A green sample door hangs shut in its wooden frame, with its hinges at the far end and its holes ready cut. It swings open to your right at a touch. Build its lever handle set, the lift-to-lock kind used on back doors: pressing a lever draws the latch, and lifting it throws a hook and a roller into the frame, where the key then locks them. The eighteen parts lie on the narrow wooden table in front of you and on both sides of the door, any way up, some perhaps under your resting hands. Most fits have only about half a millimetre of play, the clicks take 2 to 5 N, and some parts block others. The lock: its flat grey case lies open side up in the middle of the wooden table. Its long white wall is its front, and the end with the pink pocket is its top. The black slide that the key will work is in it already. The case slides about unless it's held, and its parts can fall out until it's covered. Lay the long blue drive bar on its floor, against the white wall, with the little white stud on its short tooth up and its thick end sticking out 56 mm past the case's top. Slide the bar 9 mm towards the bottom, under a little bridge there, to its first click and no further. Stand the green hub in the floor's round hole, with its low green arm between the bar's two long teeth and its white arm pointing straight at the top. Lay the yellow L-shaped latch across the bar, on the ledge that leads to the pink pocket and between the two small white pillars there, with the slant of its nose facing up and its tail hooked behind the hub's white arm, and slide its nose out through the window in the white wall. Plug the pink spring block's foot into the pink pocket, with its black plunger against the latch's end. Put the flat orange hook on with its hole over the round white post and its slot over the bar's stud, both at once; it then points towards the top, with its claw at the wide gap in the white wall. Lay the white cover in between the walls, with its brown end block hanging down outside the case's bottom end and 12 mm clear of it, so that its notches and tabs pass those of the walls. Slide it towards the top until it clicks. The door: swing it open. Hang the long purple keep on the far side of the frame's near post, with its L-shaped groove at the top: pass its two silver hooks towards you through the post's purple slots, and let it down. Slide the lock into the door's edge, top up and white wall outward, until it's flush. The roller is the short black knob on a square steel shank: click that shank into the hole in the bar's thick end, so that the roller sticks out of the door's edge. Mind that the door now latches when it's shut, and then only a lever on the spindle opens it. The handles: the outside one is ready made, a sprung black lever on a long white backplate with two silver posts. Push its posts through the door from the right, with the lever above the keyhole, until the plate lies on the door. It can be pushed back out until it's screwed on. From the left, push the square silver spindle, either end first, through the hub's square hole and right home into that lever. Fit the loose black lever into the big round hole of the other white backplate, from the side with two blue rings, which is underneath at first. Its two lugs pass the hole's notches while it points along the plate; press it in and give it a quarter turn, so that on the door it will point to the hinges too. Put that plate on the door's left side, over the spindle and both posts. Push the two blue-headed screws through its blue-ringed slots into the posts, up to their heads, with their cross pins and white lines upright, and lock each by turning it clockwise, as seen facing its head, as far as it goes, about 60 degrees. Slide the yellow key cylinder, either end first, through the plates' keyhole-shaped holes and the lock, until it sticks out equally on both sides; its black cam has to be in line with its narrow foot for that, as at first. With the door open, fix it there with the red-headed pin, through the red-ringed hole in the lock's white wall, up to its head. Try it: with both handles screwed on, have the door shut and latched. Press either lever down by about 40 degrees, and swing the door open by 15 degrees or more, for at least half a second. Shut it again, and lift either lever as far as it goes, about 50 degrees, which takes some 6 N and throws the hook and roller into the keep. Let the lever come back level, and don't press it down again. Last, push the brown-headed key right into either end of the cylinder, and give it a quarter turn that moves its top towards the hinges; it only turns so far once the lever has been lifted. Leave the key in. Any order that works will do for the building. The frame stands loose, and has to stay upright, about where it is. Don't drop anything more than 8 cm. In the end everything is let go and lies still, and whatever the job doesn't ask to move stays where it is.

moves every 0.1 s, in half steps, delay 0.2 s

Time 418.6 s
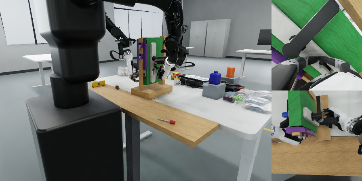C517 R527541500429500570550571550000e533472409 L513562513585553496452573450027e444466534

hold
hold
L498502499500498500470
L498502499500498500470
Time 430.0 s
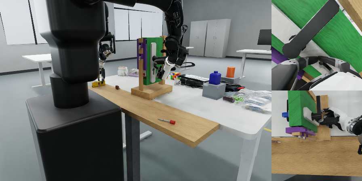C517 R527541500429501570550571550000e533473409 L436580554514598483438521576020e452463526

hold
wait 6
R520500478499500502514 L507474501500502497496
R539498454499500504514 L516446502501502496496
R543502455499502502511 L517450508
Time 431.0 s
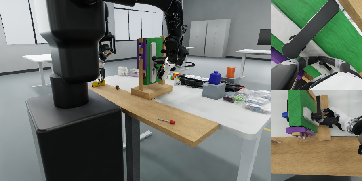C517 R527541499428500570549571551000e533472408 L436579553514598483438522576010e452462526

R518496464497502510540 L537464511503504487496
R496488463497502520540 L554472512503508480496
R493486461497502523523 L569468516503508477496
R498492473497502513507 L544480509501506486496
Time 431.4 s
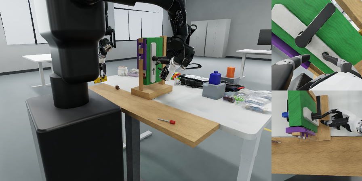C517 R531540492428496570544574550033e535472404 L442571554520597484441525577010e452454526

R495488478499502514505 L544478509504506485496
R484480475500502523500 L555472508502508481496
R484478469500502526500 L570466512503508477496
R492488478499502514500 L544476509504504485496
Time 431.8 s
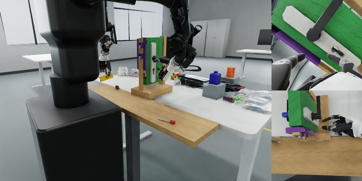C517 R529537487430488570534580549044e535471400 L452567556531594483449531580010e450449526

R490484480500502516500 L542474505503506487496
R483476479501502521500 L553468506502508481496
R480474477501502524500 L568460508503510477496
R490484484502502514500 L542472505501506486496
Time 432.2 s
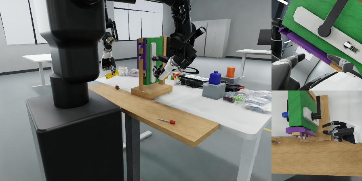C517 R525534482433478571523584548044e536470396 L463562557542589483456536583010e449445526

R487484484502502514500 L540470504504506485496
R481476482504504521500 L552462502505506481496
R478472480503504525500e500504464 L563454501505508478496
R488482486500504516500e499506472 L542470502501506486496
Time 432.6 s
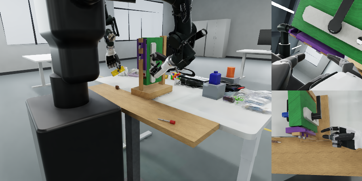C517 R522529479437468571512586550044e536469392 L473555558552584482465539585010e447441526

R487488484500504516500 L537468501501506486496
R478480485501504521500 L548458500505508481496
R472474483501504524500 L560448499505510478496
R484484488500502516500 L537466498503506487496
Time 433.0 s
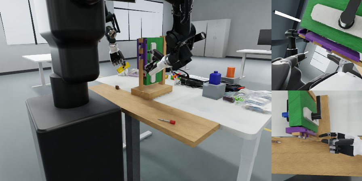C517 R518525477444459572501586551045e536470387 L482549558561577481474542587010e445437526

R481484488500502516500 L537464498504506485496
R473480486501502521500 L545454495505508481496
R468476482500502526500 L553444494505510478496
R481486488500502516500e496508476 L535464497503508487496
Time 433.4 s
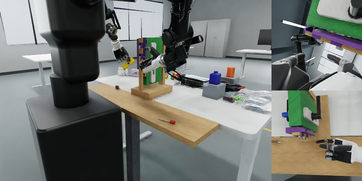C517 R513521474451451572490585551045e536469384 L491541557569570479484542589010e443434525

R479488488499500514500e496510476 L534462496503508487496
R471490482498500522500 L542450492503508480496
R465484480497498526500 L550440488506510477496
R479488488499500517500 L532462492503506487496
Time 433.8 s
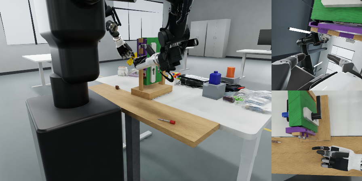C517 R507517472458444572479583552045e535470381 L499533556575562476494542590010e441431525

R480488490500500516500 L530460491503508487496
R476484489501502521500 L537446488505510481496
R470482486501500524500 L542436485506510477496
R482490491500500516500 L526458490504506485496
